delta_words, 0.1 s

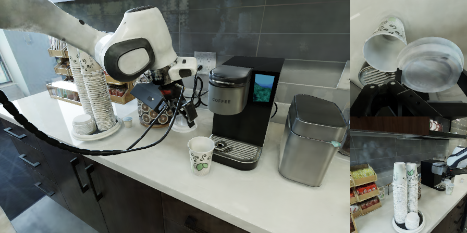R 20 300 532, 28 94 20, -57 0 82, 77. Camera 478, -1 47 88, 100 3 0

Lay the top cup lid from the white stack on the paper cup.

R right 8 down 5 near 3 tipaway 0 close 10
